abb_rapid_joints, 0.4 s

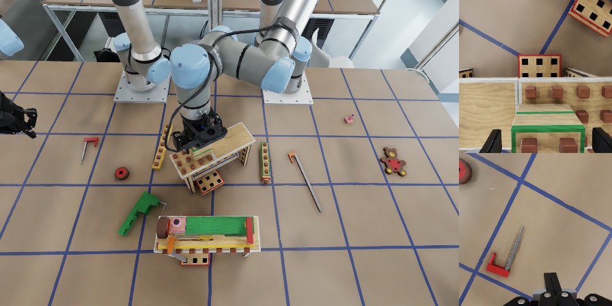R joints 49 -88 108 -111 -89 -70, 457 -587 207, 0 0 -100, 50 -87 0, 0. L joints -117 -111 -82 -76 90 -58, 508 -38 226, -1 -1 -100, 51 -86 0, 88. Camera 869 24 809, -50 5 -87, 2 100 4
T_ROB_R: MoveAbsJ [49.4,-87.6,107.5,-110.6,-89.4,-70.3], vmax, fine, tool0;
T_ROB_R: g_MoveTo 0.0;
T_ROB_L: MoveAbsJ [-117.5,-111.1,-81.8,-76.4,89.9,-58.2], vmax, fine, tool0;
T_ROB_L: g_MoveTo 87.6;

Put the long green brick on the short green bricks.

T_ROB_L: MoveAbsJ [-116.9,-109.7,-78.7,-81.0,89.9,-56.7], vmax, fine, tool0;
T_ROB_L: g_MoveTo 87.3;
